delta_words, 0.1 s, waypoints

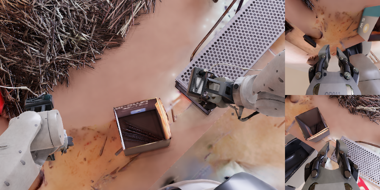R 133 1203 321, -72 67 19, 26 0 97, 18. L -216 1186 167, 0 100 0, 98 0 21, 20. Camera 1383, 0 97 25, 100 0 0

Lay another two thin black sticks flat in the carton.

R right 90 away 40 tipaway 3 tipleft 11 open 1 L right 0 tipaway 0 open 1
